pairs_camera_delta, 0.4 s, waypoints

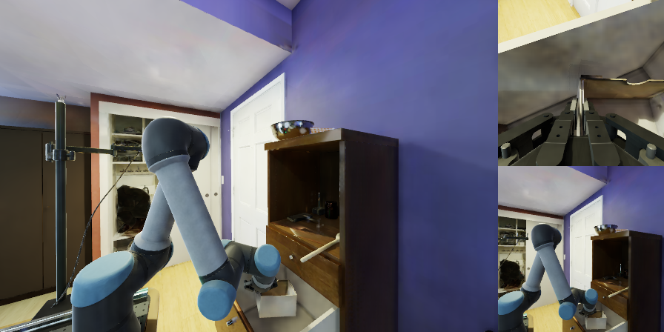R 40 493 631, -5 79 61, 100 0 9, 6. Camera 497, 0 -100 0

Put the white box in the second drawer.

position x=+30 y=+44 z=+25 rotation rx=+0.8 ry=-1.5 rz=-5.6 grip=+1
